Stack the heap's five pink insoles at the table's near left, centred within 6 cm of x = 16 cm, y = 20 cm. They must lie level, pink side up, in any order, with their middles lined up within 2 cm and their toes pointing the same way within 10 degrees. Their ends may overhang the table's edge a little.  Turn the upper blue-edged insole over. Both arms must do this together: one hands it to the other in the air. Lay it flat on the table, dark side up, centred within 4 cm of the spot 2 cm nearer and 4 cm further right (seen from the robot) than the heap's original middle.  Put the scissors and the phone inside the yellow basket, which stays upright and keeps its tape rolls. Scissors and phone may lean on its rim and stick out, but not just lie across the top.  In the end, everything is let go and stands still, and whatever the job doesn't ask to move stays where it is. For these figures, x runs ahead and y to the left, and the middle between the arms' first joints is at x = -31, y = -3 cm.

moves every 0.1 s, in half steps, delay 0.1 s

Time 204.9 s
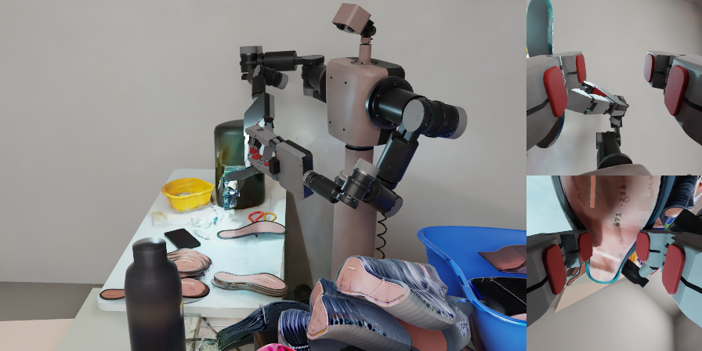C520 R497640678502554416546425453056e487594822 L492620657440487579495402480086e591654618

R495444502473512480500
R497444503471512479500
R497442503471510479500e523518547
R499446502473510480500e522520538
R499442502473510480500
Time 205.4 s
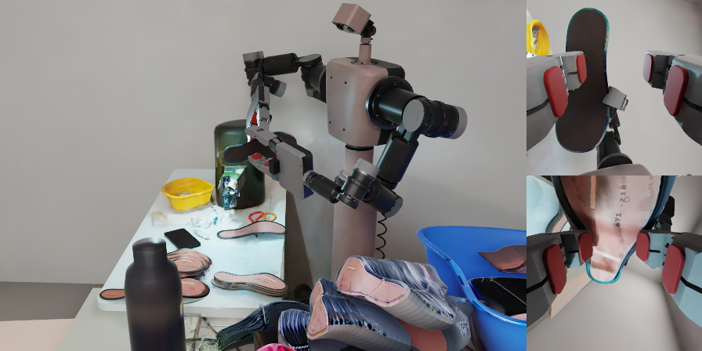C520 R496623678501529404525407472056e493602835 L492620657440487579495402480085e591654618

R499446502473510480500
R499462502480508486500
R502476501484504490500
R500488500492502493500
hold
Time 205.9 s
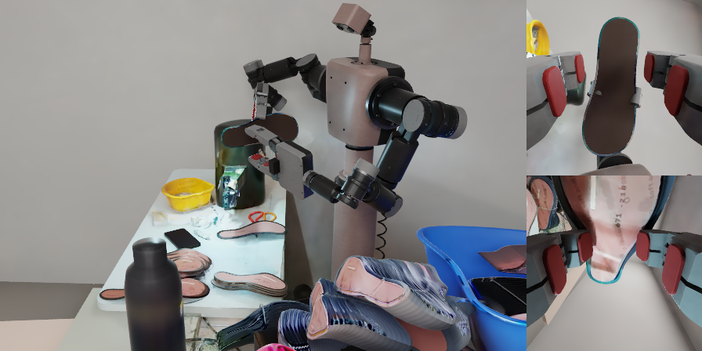C520 R496613678498511401511401488056e497610839 L492620657440487579495402480083e591654618

hold
hold
hold
hold
hold
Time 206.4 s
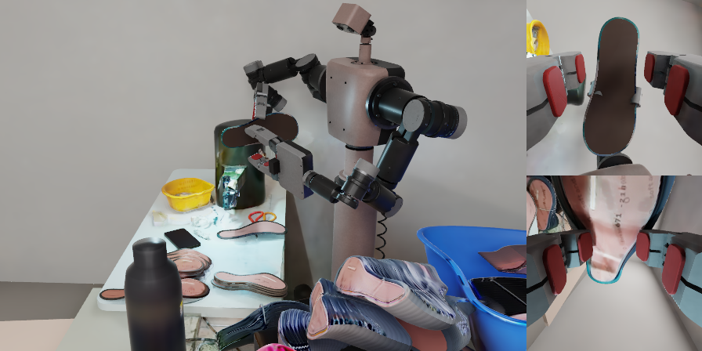C520 R496613678498512401511401488056e497610839 L492620657440487579495402480086e591654618

hold
hold
hold
hold
hold
